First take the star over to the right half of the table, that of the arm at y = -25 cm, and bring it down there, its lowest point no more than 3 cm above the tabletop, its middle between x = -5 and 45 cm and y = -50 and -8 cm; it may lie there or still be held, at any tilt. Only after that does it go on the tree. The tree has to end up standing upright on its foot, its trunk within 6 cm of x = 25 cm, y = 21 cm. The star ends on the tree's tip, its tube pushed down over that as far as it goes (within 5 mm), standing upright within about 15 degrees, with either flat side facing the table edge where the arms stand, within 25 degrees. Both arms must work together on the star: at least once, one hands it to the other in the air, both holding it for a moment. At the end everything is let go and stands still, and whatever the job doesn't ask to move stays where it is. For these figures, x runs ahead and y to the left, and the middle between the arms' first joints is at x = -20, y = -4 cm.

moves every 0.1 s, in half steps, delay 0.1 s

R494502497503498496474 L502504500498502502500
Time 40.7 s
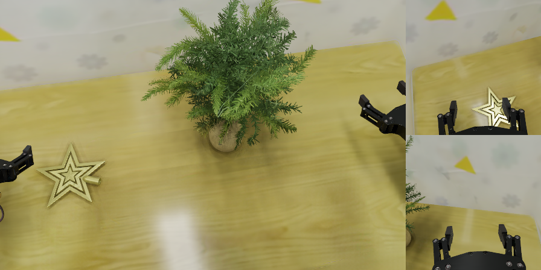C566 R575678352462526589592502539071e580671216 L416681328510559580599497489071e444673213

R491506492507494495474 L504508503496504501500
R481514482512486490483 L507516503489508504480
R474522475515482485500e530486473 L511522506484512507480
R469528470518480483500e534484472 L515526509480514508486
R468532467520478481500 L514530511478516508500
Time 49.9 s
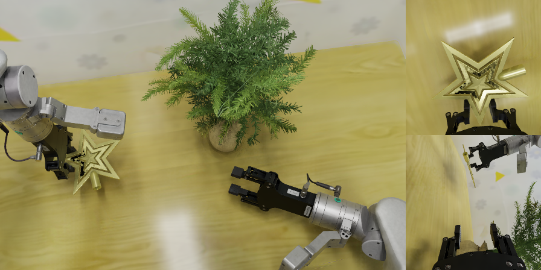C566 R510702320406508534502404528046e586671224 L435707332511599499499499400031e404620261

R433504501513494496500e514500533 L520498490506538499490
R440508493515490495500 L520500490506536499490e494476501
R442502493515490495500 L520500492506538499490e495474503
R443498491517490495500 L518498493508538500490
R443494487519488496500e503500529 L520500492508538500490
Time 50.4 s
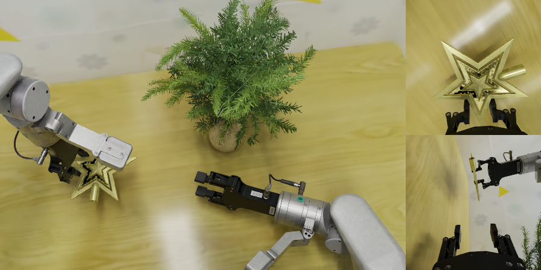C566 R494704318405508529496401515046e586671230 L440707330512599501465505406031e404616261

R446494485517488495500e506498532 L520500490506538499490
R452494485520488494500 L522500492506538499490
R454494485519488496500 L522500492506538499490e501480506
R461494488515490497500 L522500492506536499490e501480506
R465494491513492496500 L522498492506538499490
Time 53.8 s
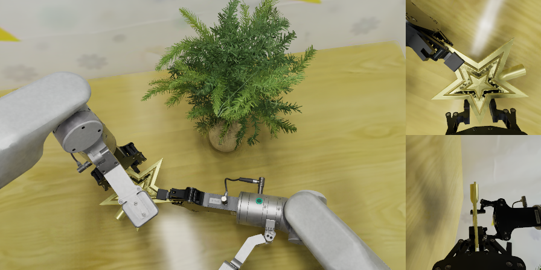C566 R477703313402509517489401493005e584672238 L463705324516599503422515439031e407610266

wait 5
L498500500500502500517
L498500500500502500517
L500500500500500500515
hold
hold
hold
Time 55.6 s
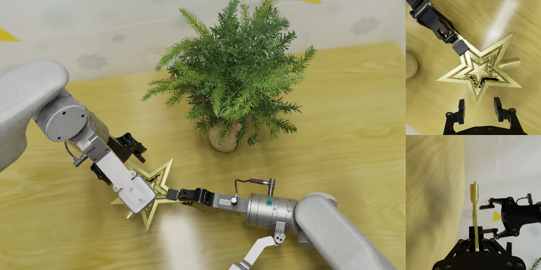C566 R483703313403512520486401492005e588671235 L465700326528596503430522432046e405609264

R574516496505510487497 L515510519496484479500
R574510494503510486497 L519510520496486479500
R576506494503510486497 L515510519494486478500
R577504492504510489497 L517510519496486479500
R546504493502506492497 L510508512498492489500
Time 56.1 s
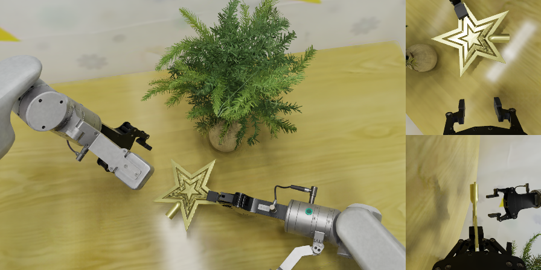C566 R502705313407522530474404490005e599666226 L469701332546589504445531423046e405614264

R545496490502508492497 L510506510496492489500
R559488489504510489497 L515506515496488481500
R574490486505512485497e553458457 L515510519496484479500
R545496486502506490497e537470477 L510508512496490487500
R545498486502506490497 L512508512496492487500
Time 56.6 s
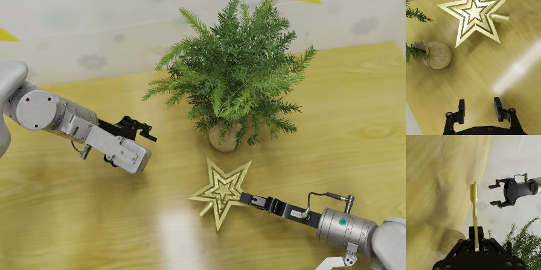C566 R516704312412529538465407489005e608659218 L471702335557582506458536417046e407618264

R561494491504510489497 L515508515495488483500
R574494488505512487497 L515510517494486480500
R547498487502508490497 L510508512496492487500
R547502489502506490497 L512508512496490487500
R563500492504510489497 L517506518496486481500
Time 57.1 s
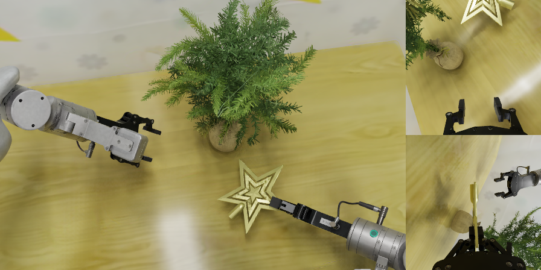C566 R529703310419535546456411490005e614652210 L474703339567574509470538412046e409623265

R573502492505512487497 L517510518496486479500
R563514488503512486497 L520512522495482475500
R556524493503512486497 L524512525493478472500
R536524495502508490497e509482487 L526512515494476470500
R517520497501504494497e505492497 L527508505494476470500
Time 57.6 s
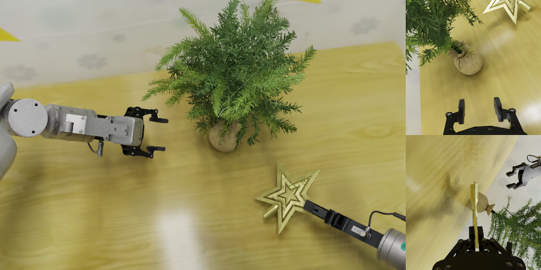C566 R545705309428542556445417491005e617645204 L479704345580558518494538408046e413630264

R505512497 L525508495493474472500
R500504498 L526504491493472474500
L527502485493472472500e485540452
L527502485493474472500e491542453
L527504487493472472500
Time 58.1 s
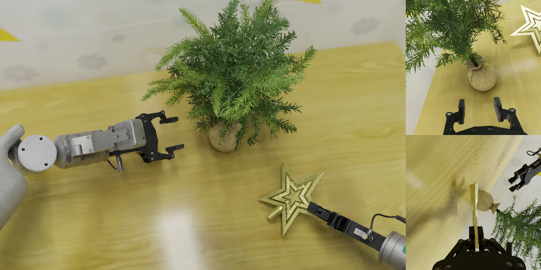C566 R546707309430543557443418492005e618644203 L486704345585538536525531408046e411639256

L527502487495472473500
L527502485493472472500
L527502485493474472500
L527504485495474475500
L527504487494478477500
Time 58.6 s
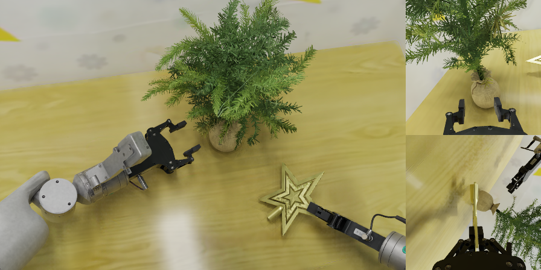C566 R546707309430543557443418492005e618644203 L492703343580519557554518418046e411647247

L525502488495484483500
L518500493497486485500
L516500493496488487500
L516502493496490487500
L515500495498488487500
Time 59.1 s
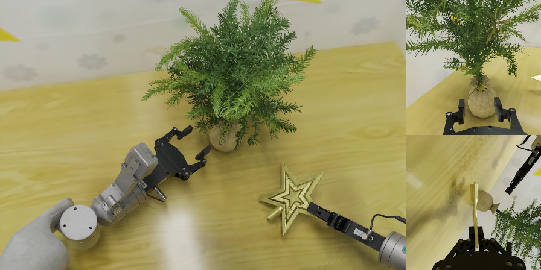C566 R546707309430543557443418492005e618644203 L496703342573510567567506426046e413652243

L511500496500492492500
L514500492497494493500
L511500496498492491500
L511502494499496494500e513516486
L505502497e508510489
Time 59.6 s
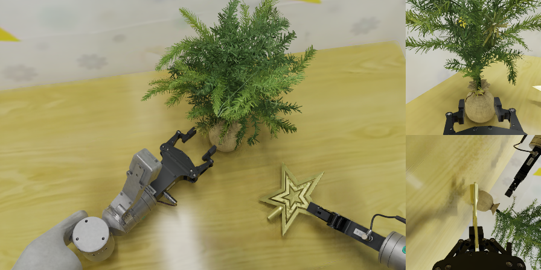C566 R546707309430543557443418492005e618644203 L499702341569505573573501431046e415654241

hold
L502504498
L502504498
hold
hold
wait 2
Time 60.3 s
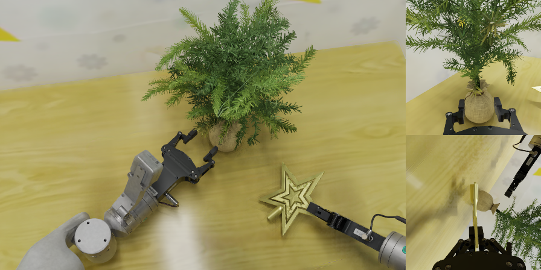C566 R546707309430543557443418492005e618644203 L499703341568505573573500431046e416656240

hold
L507500507
L514502513
L527500528
L538500538
L541496542
L537496540
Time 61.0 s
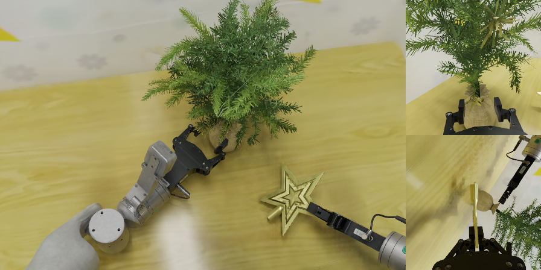C566 R546707309430543557443418492005e618644203 L505704346568506573573500431046e422657244

L523496529
L518498524
L516500523
L515496519
L510496514
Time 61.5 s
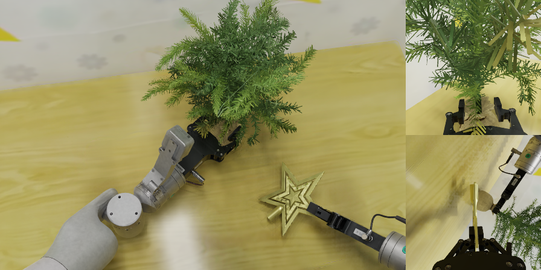C566 R546707309430543557443418492005e618644203 L511704352569505573573500431046e429659249

L506498509
L503496507500500500460
L499496504500500500460
L499496504500500498466
L500496502500500498484
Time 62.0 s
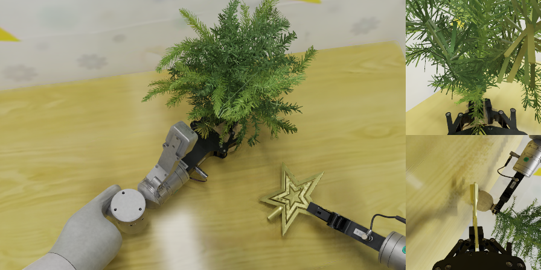C566 R546707309430543557443418492005e618644203 L512704354568506573573500431017e430659250

L500496502500500500484
L500496502500500500484
L500492500
L500490500
L500482502
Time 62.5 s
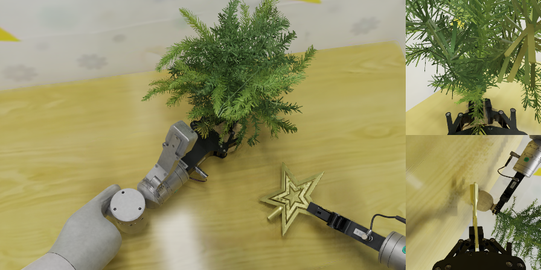C566 R546707309430543557443418492005e618644203 L512704354569506573573499431017e430659250

L502476502
L500476502e494502491
L500480502e498504491
L500490502
L502494500
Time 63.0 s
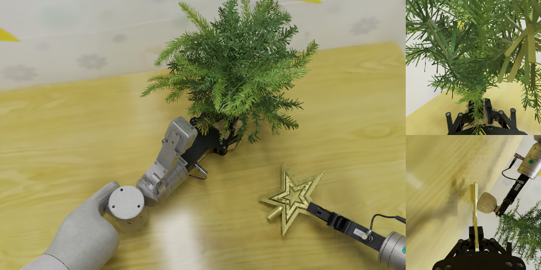C566 R546707309430543557443418492005e618644203 L512701354568506573573500431017e428659249

L500496500
L500494500
L500494500
L502494502
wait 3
R498494502506498501497 L489498496500494500490
R493488503509494504497 L477498493500490500490
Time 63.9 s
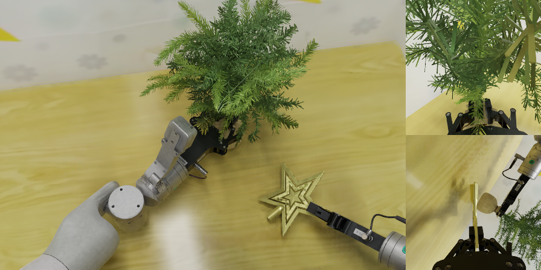C566 R546707309429542557444418491005e618644204 L512700354568505573573500432017e428659248

R488478508517488505497 L452504485500480500490
R485468515523482507497 L435504479500472500490
R489478512518488503497 L453504481500482500490
R491476513518488503497 L455502481500482500490
R484468511521484506497 L439500480500474500490
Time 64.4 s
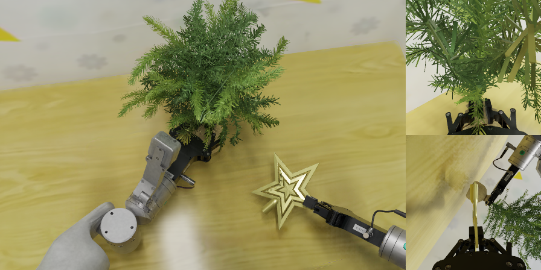C566 R543701311422530554450418473005e619645207 L500700351554505584584500446017e422659240

R489472514520486504497 L443504479498478500490e485508452
R480464519520488502497 L445504479498478500490e489508453
R469450523521486498497 L435500479500472500490
R470452521518488499497 L445504479500476500490
R468448520517488497497 L453504479498480500490
